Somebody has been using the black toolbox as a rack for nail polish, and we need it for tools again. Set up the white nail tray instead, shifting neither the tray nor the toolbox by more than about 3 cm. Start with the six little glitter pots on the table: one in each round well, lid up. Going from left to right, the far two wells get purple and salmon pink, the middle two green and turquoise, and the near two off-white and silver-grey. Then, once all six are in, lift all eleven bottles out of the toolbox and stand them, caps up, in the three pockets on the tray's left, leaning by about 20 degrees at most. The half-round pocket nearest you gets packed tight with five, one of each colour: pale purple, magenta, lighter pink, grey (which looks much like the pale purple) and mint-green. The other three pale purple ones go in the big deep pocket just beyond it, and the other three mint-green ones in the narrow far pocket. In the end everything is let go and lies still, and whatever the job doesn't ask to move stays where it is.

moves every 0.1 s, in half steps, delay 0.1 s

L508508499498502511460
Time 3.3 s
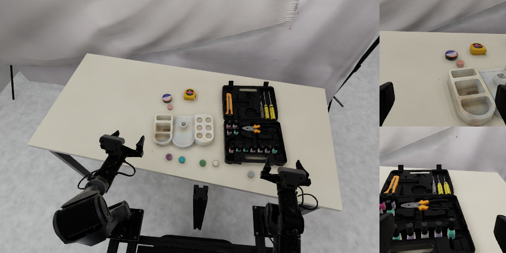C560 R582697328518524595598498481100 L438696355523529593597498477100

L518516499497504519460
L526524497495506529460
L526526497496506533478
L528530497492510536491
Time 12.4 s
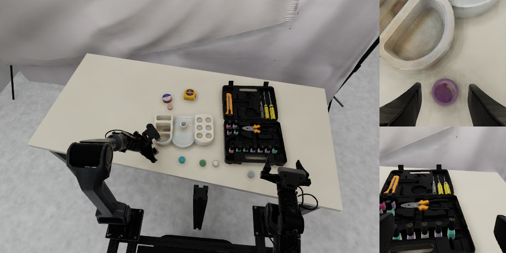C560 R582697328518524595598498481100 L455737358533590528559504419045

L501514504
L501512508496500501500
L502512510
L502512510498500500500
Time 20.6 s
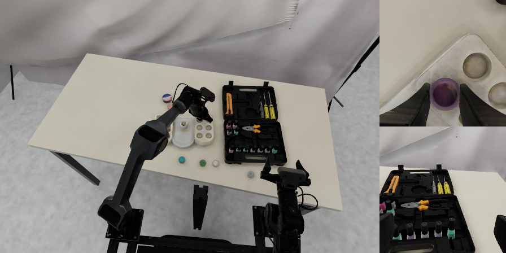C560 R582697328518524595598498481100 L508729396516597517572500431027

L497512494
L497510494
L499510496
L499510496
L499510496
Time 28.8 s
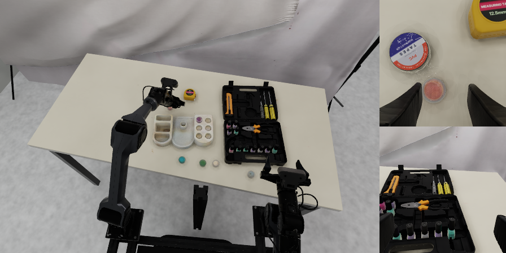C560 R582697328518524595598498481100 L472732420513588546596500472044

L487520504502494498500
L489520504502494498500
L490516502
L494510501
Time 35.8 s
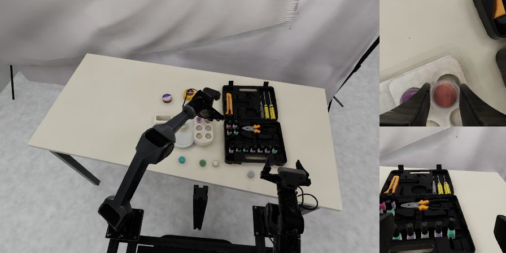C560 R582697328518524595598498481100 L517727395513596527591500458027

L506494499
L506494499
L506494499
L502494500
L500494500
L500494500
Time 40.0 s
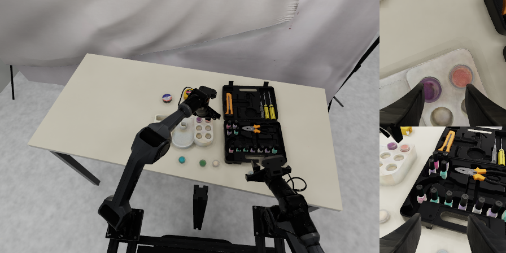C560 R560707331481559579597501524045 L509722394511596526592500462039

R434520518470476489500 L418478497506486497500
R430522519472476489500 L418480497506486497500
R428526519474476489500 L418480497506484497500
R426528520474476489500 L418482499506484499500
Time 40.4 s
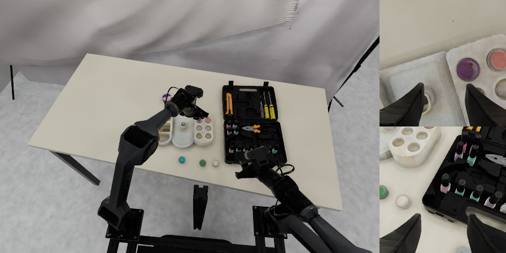C560 R549712333474573563593501537045 L495720392509596528595500469039

R425526522477478488500 L418482499506484499500
R422526520480480489500 L416482497506482499500
R420528519482482491500 L416482497506482497500
R422528520484484493500 L416484497506482497500
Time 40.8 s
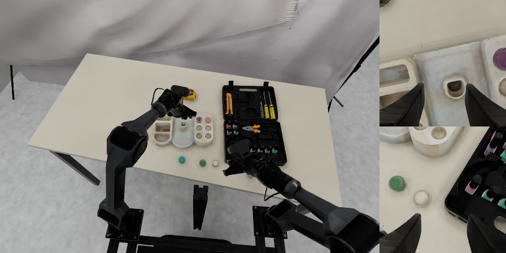C560 R537717336473583549588500548045 L481718391507595530597500477039

R422528520486486492500 L416484497504482499500
R422528520489486494500 L416484495504482499500
R422530520491488496500 L416484495504482499500
R424532520493488495500 L416484495506482499500
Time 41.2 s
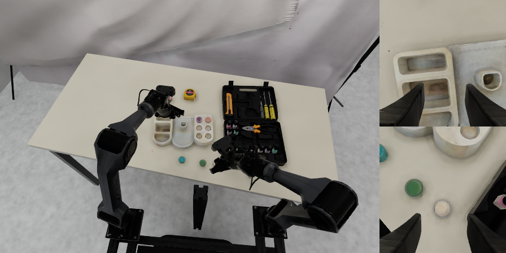C560 R525722339474588539584500555045 L467716390504595531599500487039

R424536520493492497500 L416484495506482499500
R426538520493492495500 L416486495506482499500
R440550517491494494500 L416486495506482499500
R452560513488496492500 L416486495504484501500
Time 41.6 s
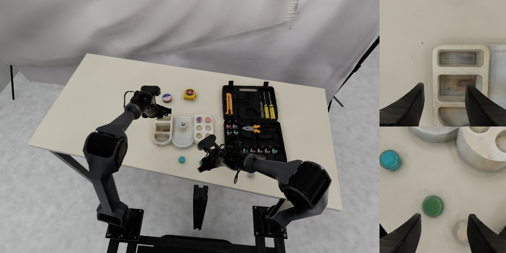C560 R513729342475591534581501559045 L453714389501594533600500499039

R471544507493498493500 L415486493504484501500
R485522505 L415486493504484501500
R492504503 L417486493504484499500
R494500503 L417486493504484499500
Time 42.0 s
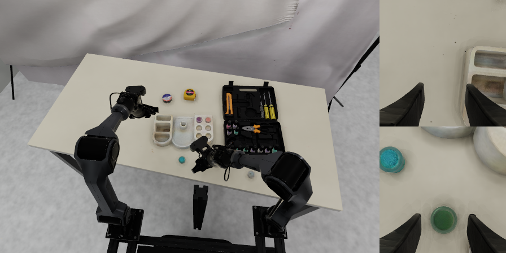C560 R510735342477593530580500560045 L439712388496594534600501508039

R496500503 L419486492504486499500
L419486492504486499500
L419488492504486499500
L419488492504486499500
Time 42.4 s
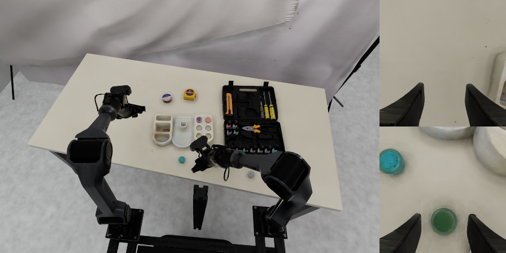C560 R510735342477593530580500559045 L425710387493594534599501516039

L448492493504490497500
L454496494504492497500
L457496496504494499500
L459498497504494499500
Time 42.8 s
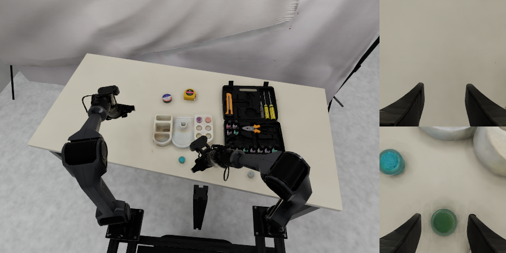C560 R510735342477592530580500560045 L416709386492593535598501521039

L467498498
L473502499
L480506500502496500500
L480508500
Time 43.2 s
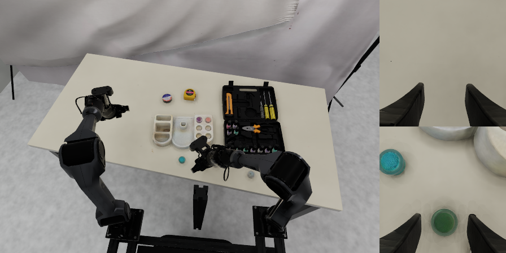C560 R510735342477592530580500560045 L410709385491593535597501524039

L484512499
L484514499
L484516499502498498500
L486516499
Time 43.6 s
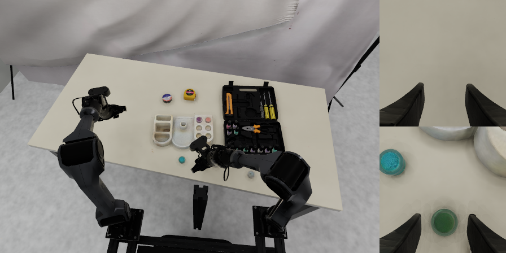C560 R510735342477592531580500560045 L407710385490593536597501525039

L489514498
L496512499
L498510500
L500508500
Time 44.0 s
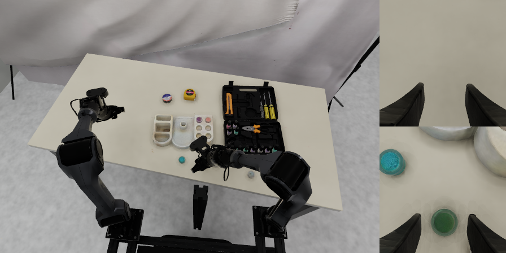C560 R510735342477592531580500560045 L406711385490593536597501525039

L500508500
L500506500
L500504500
hold
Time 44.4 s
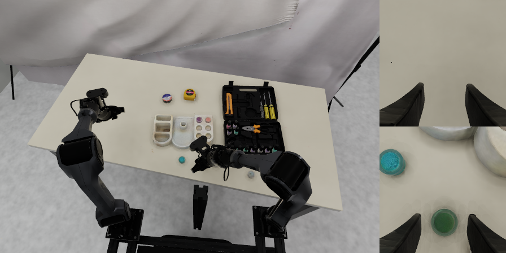C560 R510735342477592531580500560045 L406711385491593536597500525039

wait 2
R502508500498500498500
R504516499495502497500
R504514499
R502516500
R502516500497500496500
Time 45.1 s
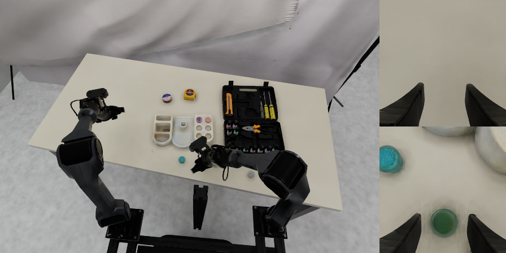C560 R510737342479593529580500560045 L406712385491593536597500525039

R502516500
R502516500495500497500
R502516500
R500514500495502497500
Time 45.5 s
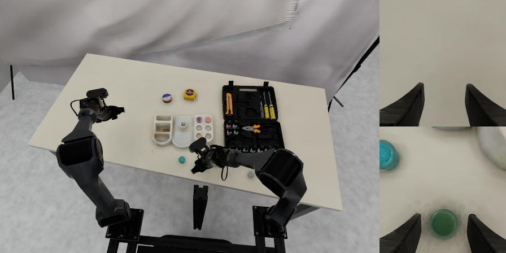C560 R510739342480594528580499560045 L406712385491593536597500525039

R502510500498502498490
R502504500498502498490
R504502497498502498495
R504502497
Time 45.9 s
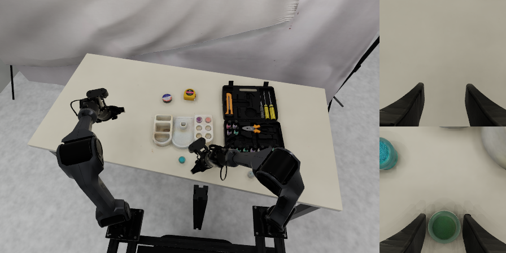C560 R510740342481594527580499560036 L406712385491593536597500525039

R504502497
R504502497
R504502497498502498486
R502502498500500500486
R502502500500500500492
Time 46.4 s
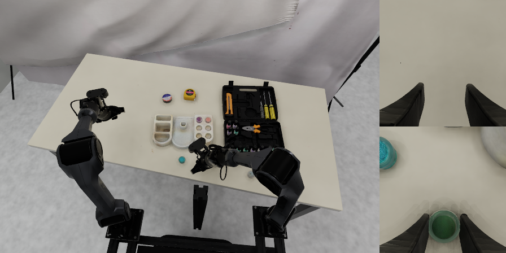C560 R510740342481595527580499560027 L406712385491593536597500525039

R502500500500500500495
R502500498500500500495
R502502500500500500495
R502502500500500500505
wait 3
R500476502
R501452504498500498500
R498426523495502497500
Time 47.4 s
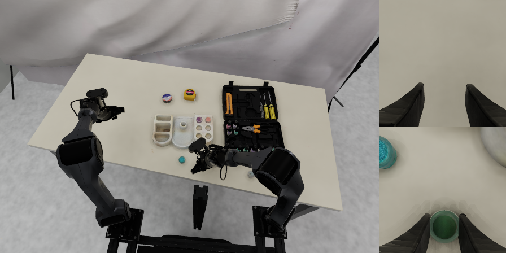C560 R511739342482595526580499559027 L406712385491593536597500525039

R494410544495502497500
R493416560495502497500
R494430566493500497500
R495448570493500495500
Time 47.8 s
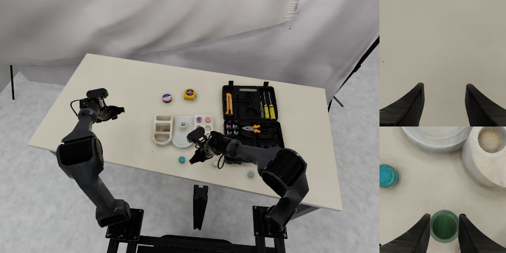C560 R509727351484596524581499558027 L406712385491593536597500525039

R495464572491500494500
R495474574490500492500
R496478578491500494500
R496480578491500494500
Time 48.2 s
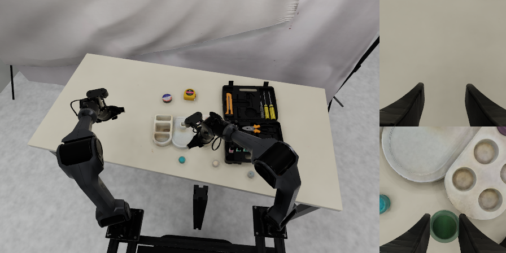C560 R508722363488597519582499558027 L406712385491593536597500525039

R496484576491500494500
R497488551493500495500
R498494545493500497500
R497498541
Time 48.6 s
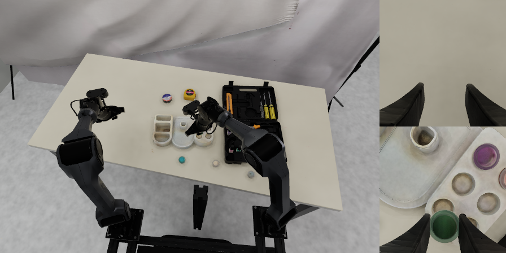C560 R507721374491598515582499557027 L406712385491593536597500525039

R496498543496498499500
R498496535
R500502522
R501506516498500498500
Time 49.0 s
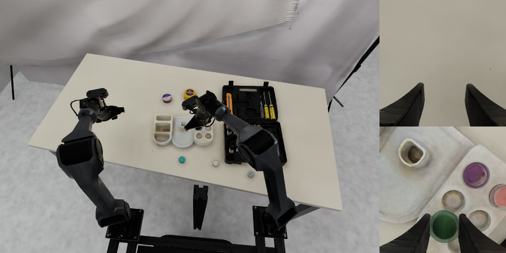C560 R506723380491599514582499557027 L406712385491593536597500525039

R500510512
R500508512
R500506512
R499506514
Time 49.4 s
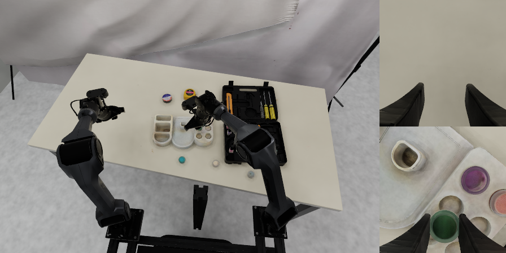C560 R506726381492599512582499557027 L406712385491593536597500525039

R499506514
R498500513
R498494511
R498490511
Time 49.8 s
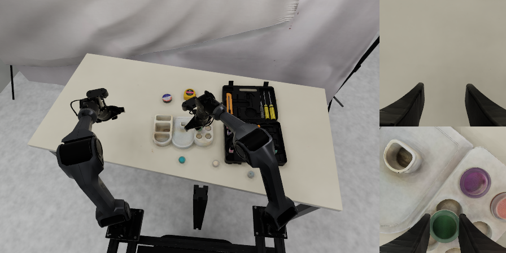C560 R507728381493599511582499557027 L406712385491593536597500525039

R498490511
R498490511
R498490509
R497490507
R499494504
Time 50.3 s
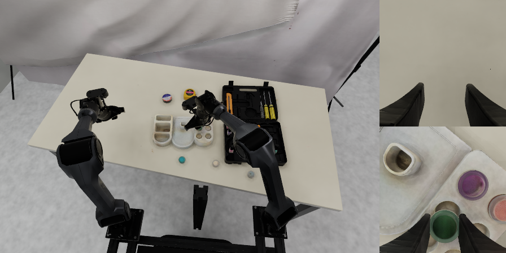C560 R507727382492599512582499557027 L406712385491593536597500525039

R498496502
R498496502
hold
hold
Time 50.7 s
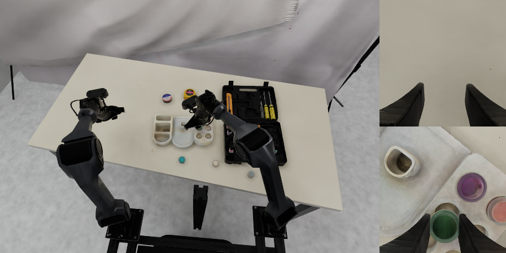C560 R506727383492599513582499557027 L406712385491593536597500525039

hold
hold
R504506499496500499500
R504512499
R506516499495502497500
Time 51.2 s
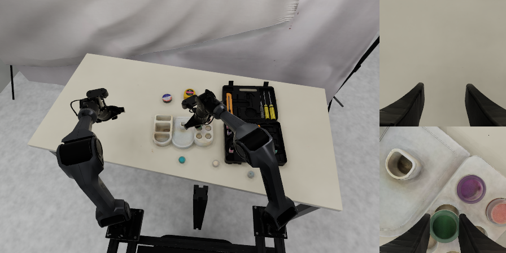C560 R506726383491599513582500557027 L406712385491593536597500525039

R506520497495500497500
R502520498495500497500
R500520500
R498520500495500497500
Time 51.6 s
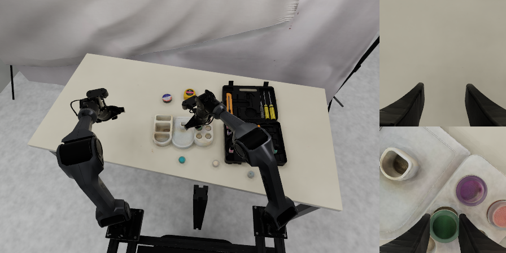C560 R506729384492599512582500557027 L406712385491593536597500525039

R500516498
R501510496
R501506496
R501504496
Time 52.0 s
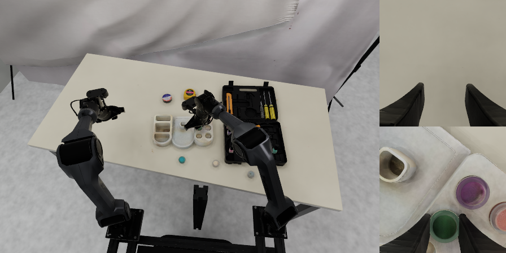C560 R506731384493599510582500557027 L406712385491593536597500525039

R501504496
R501504496
R501504496
R501504496
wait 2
R500502498500500498514
R500502498500500500507
R500498500
R498494500
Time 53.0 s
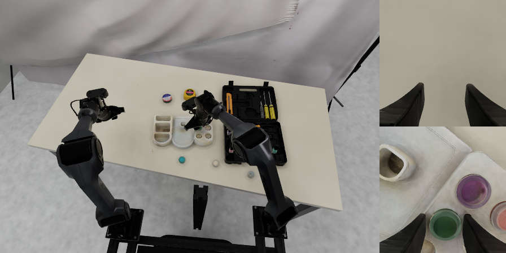C560 R506731383493599510582500557034 L406712385491593536597500525039

R500486500502500502500
R498478500
R495464493505498503500
R490450488507496503500
